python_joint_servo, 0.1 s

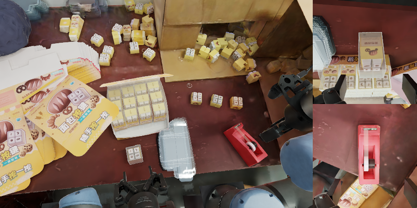R joints -84 -46 -134 -90 90 -20, 206 -383 203, 0 0 -100, 43 -90 0, 80. L joints -163 -72 -153 -35 135 104, 137 24 122, 71 9 -69, -12 99 1, 72. Camera 72 3 747, 42 -9 -90, -10 -99 5
right.servo_j([-1.467, -0.796, -2.339, -1.577, 1.575, -0.351])
right.gripper.move(0.080)
left.servo_j([-2.844, -1.255, -2.673, -0.607, 2.357, 1.814])
left.gripper.move(0.072)

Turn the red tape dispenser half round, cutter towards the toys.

finish()
